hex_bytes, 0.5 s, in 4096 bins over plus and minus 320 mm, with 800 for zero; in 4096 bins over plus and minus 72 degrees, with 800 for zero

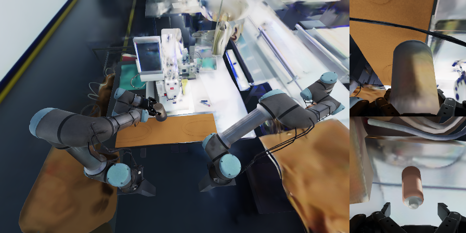R 1100 918 704, 56 83 10, -17 0 98, 87. L -130 883 604, 78 63 2, -7 5 100, 78. Camera 1056, -2 85 52, 100 3 0

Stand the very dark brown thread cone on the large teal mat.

7FF7FE7FE8008008000049F39CA55F74B7747688FF
